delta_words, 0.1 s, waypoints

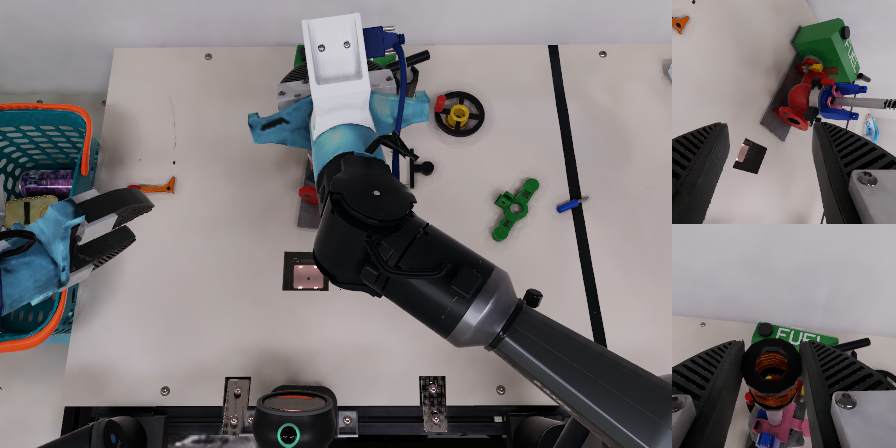R -7 433 296, -11 50 86, 99 -2 13, 36. L -234 501 152, 48 63 61, 57 -75 33, 57. Camera 709, -1 96 28, 100 1 0

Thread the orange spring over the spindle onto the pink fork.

R left 1 down 7 tipaway 0 close 36 L down 1 tipaway 0 open 1
